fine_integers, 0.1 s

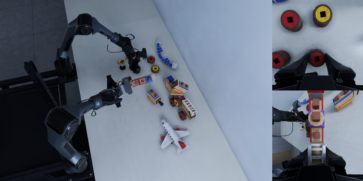R 255 6 157, 25 64 -73, 10 -76 -64, 31. L 423 221 19, 25 -5 -97, -16 -99 1, 51. Camera 180 -662 1129, 15 54 -83, 97 -26 0
25510,557,15662,-24120,-99,-3548,3133,42302,22137,1863,30788,-2493,4041,5149

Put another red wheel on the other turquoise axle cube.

25519,565,15644,-24114,-90,-3531,1834,42355,22123,3046,30780,-2386,4001,4160
